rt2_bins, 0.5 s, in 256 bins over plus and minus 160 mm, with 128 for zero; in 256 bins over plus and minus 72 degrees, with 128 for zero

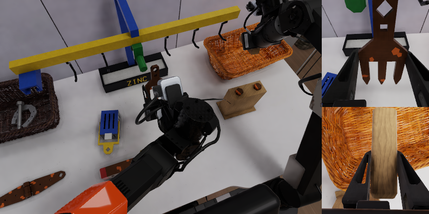R 444 -394 158, 48 -20 -86, -21 -97 11, 30. L 359 -35 220, 98 1 -22, 0 -100 -6, 56. Camera 89 50 655, 43 -16 -89, -34 -94 0

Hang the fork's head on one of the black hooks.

0 148 123 64 128 136 129 255 144 109 130 123 126 128 216
